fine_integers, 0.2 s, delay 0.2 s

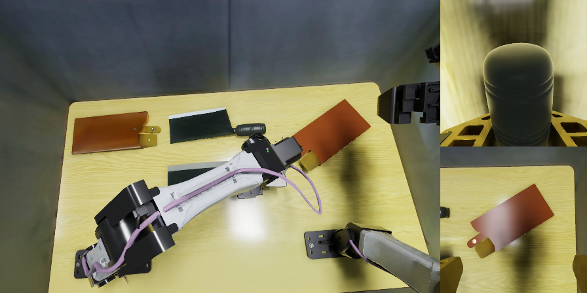R 269 -350 299, 46 0 -89, 1 -100 1, 88. L 179 -57 33, -2 4 -100, -100 -2 2, 32. Camera 94 17 697, 28 -2 -96, -7 -100 0
26905,-34985,29850,30469,148,7366,8792,17943,-5738,3273,-22295,21875,662,3162

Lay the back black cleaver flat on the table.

26921,-34981,29855,30467,156,7381,8869,17638,-6008,2682,-22036,21938,700,0
